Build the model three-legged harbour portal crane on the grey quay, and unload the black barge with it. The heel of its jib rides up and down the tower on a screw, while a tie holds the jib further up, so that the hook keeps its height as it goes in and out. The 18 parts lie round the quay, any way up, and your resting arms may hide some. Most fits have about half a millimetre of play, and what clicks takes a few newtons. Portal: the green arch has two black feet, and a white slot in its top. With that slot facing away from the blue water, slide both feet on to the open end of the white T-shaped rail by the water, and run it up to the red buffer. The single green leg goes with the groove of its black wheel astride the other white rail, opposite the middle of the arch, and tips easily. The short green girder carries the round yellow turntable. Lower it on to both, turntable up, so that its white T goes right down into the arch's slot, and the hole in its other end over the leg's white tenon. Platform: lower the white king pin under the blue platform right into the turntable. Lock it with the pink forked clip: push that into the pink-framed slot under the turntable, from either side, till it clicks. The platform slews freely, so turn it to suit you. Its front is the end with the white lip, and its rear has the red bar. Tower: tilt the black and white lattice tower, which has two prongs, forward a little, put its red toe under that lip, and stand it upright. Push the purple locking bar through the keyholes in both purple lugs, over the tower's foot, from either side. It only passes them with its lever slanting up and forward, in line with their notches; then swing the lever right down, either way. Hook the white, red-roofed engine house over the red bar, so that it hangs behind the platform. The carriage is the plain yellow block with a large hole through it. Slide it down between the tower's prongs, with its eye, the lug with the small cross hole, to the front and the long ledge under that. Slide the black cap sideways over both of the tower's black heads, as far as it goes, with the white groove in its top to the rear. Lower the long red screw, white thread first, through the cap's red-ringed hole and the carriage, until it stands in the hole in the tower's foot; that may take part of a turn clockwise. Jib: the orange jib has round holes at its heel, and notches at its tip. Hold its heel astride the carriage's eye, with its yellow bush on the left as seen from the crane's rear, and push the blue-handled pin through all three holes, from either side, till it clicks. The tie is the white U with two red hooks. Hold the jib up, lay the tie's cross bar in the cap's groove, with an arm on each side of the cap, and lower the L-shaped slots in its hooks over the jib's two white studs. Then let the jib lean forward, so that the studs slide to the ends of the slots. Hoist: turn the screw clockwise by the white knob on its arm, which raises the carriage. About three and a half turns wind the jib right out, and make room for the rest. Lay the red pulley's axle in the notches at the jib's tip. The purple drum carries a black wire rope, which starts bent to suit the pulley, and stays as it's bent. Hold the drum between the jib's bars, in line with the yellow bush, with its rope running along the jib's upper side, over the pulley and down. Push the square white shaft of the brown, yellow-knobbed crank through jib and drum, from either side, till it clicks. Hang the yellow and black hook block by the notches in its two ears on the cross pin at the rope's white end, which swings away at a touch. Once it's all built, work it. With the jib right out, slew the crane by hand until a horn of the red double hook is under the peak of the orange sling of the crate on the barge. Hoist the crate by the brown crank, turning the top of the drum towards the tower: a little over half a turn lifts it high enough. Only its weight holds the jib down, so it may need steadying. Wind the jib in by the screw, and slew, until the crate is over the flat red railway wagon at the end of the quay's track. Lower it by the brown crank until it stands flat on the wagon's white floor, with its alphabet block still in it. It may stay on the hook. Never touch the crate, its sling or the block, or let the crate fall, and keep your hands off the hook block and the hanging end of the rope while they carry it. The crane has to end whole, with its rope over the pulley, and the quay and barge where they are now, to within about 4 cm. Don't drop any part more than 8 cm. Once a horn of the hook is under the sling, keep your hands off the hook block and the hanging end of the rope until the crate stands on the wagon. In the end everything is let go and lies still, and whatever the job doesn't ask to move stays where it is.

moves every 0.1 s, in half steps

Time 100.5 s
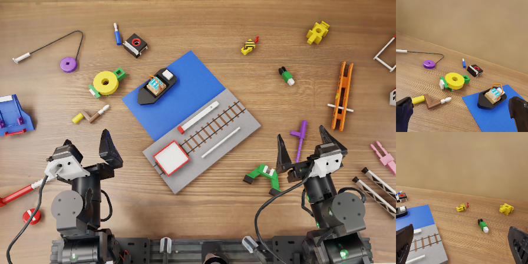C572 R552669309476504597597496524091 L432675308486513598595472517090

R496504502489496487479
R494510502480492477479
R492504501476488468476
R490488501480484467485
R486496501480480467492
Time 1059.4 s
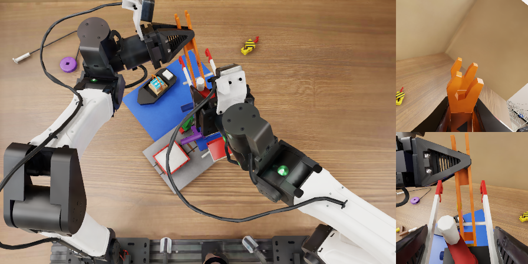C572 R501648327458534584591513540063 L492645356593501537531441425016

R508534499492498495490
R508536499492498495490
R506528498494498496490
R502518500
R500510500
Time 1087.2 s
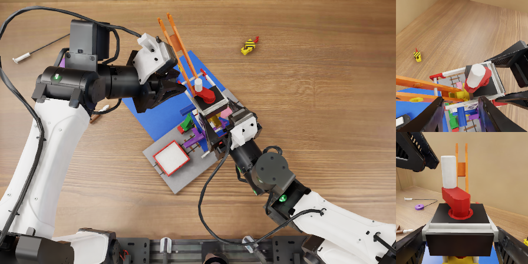C572 R506661320446502584584499554064 L487648328581553526536490407030

L513466491518512503500
L515466491516512501500
L513466491516512501500
L510468495514510501500
L510470501512508499500
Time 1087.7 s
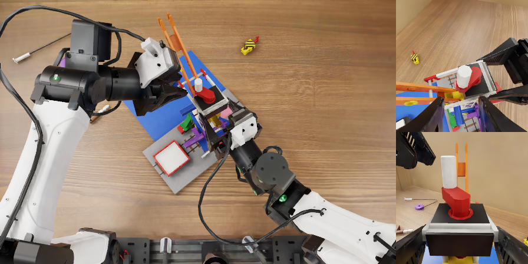C572 R506661320446502584584499554064 L488646326581554524532494405030

L508472505512506499500
L508474505510504497500
L508476503508504497500
L508476503508504497500
L508478503506504498500
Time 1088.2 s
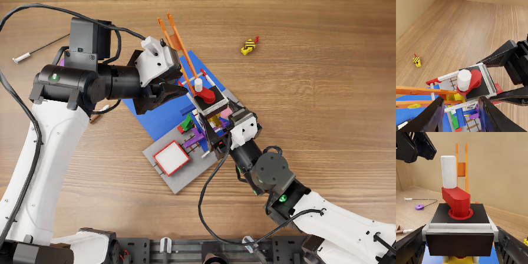C572 R506661320446502584584499554064 L489644326581553525531497405030

L506486502
L504494500
L502504500
L502504498
L502504500
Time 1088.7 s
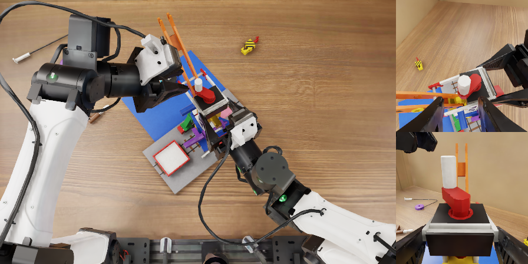C572 R506661320446502584584499554064 L489643326582552525530499404030

L502504500
L502504502
L500504502
L500504502
L500504502
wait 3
L512508503502500498500
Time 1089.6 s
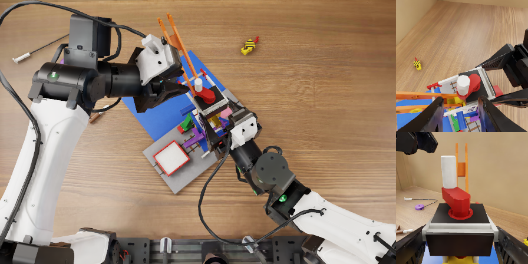C572 R506661320446502584584499554064 L490643326582552524529499404030

L524514506
L522520502
L516532497494496502500
L512534501494494504500
L512532501494494504500
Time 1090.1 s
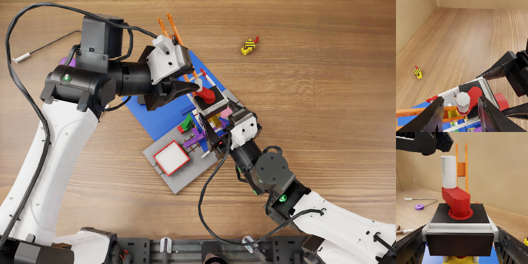C572 R506661320446502584584499554064 L495643327583549524527503404030

L508532503494494504500
L508532503492494503500
L508534505492494503500
L510536505492494503500
L508540507492494505500
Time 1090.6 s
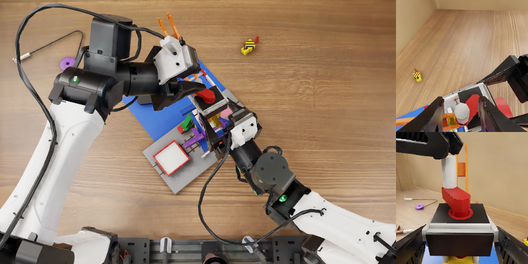C572 R506661320446502584584499554064 L498644328584549524526503404030

L504538504492494505500
L498532504492494505500
L496530502492494503500
L496528502494494504500
L496528502494494504500
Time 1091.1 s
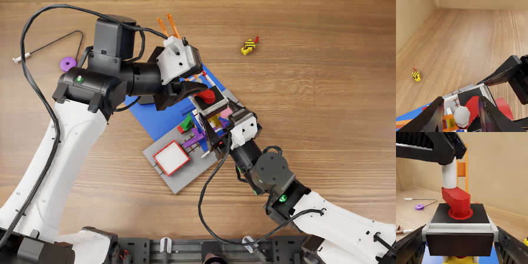C572 R506661320446502584584499554064 L498645328584549524527502404030

L496528502494494504500
L496520500494496504500
L498510500
L498504500
L498504500
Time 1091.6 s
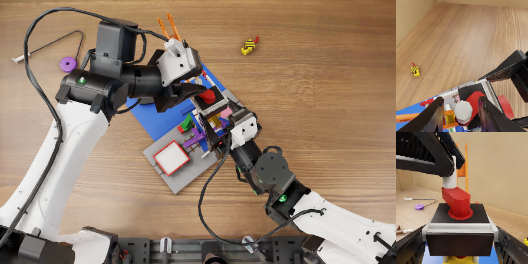C572 R506661320446502584584499554064 L498648328582551525529500404030

hold
hold
L500502498500500500495
L500502498500500500495
L500502500500500500494
L500496500502500500494
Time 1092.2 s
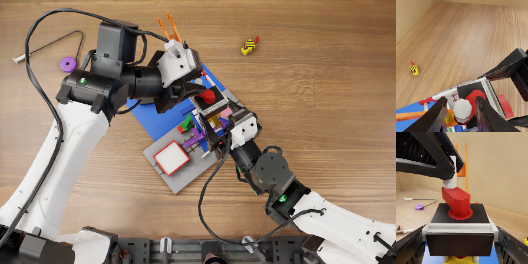C572 R506661320446502584584499554064 L498649328582552525529500404023

L500496500502500500494
L500496500502500500494
L500496500502500500494
L500496500502500500494
L500496500500500500494
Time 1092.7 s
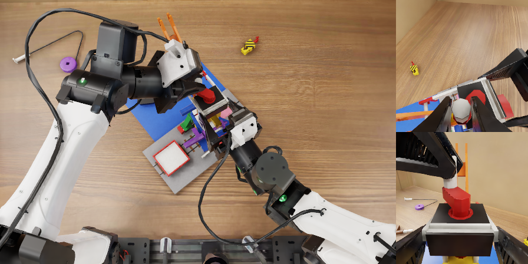C572 R506661320446502584584499554064 L498649328582552525529500404016

L500496500500500500495
L500496500502500500507
hold
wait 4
L504498506
L507500511
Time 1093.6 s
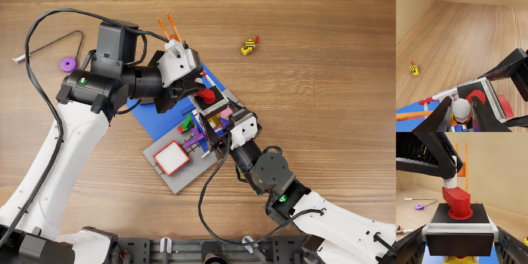C572 R506661320446502584584499554064 L498649328582552525529500404016

L513500517
L516500523
L526500526
L532500526
L535500518
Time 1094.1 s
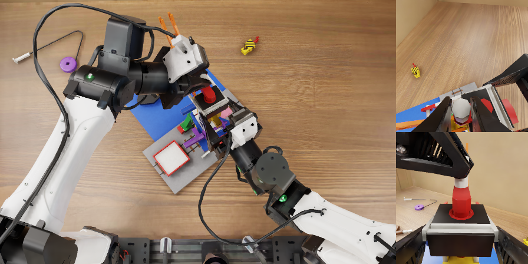C572 R506661320446502584584500554064 L501649331582552525530500404016

L535500513
L531500508
R496502498 L532500504
R496502496 L532500498
R496502496 L534500496498506496500
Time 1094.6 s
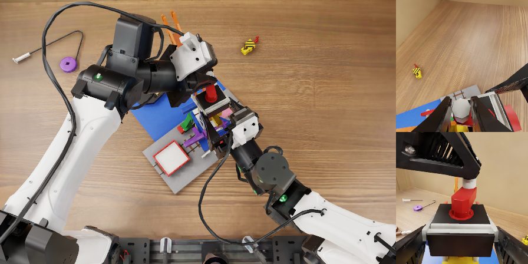C572 R506661320447502585585500553064 L504649332580553528532501405016

R496502496 L530500494498506496500
R494502498 L529500490498506496500
R496502498 L525500488498508496500
R496502498 L523500488498508496500
R496502498 L521500487500508496500
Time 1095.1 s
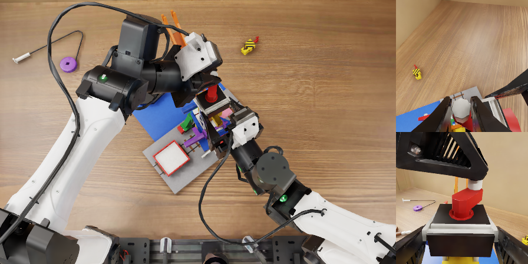C572 R506661320447501585585500553064 L505649332580553529533501406016

R496502498 L521500487500510496500
R496502498 L519500487498510496500
L519500487498510496500
L517500489498508496500
L515500489498508496500
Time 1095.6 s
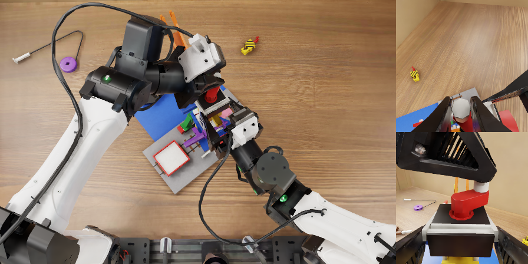C572 R506661320447502585585499553064 L507649331580553527531501405016

L506500494498506496500
L502500496
hold
hold
hold
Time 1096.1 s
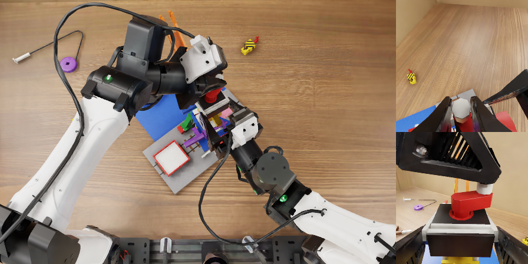C572 R506661320446502584584499554064 L508649330582552525529500404016

hold
hold
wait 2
L502500500
L506500500
L511500493
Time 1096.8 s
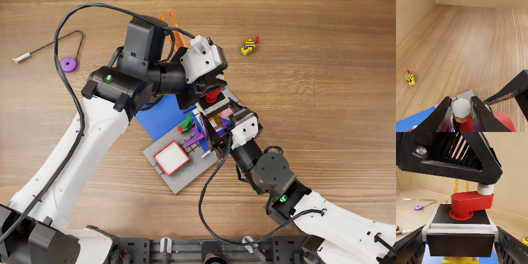C572 R506661320446502584584499554064 L509649330582551524528500404016

L515500485
L516502473
L513502463
L503502460
L497502464500496504500
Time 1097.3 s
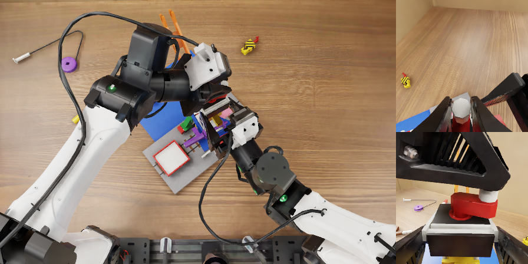C572 R506661320446502584584500554064 L510649326583550524528500404016

L494502470500496504500
L492502473500496506500
R504500502 L488502475500496506500
R504500502 L484500475500496504500
R504500502 L484502477498496504500
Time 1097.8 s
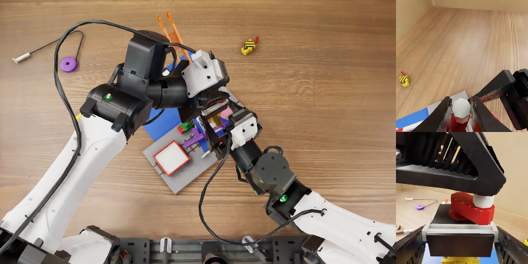C572 R505661320445502584584499555064 L510648323583549524528500404016

R504500504 L483502483498496506500
R506500504 L481502485498496506500
R504500504 L481500487500496504500
R504500504 L483500489500496504500
R504500504 L483502489500494504500
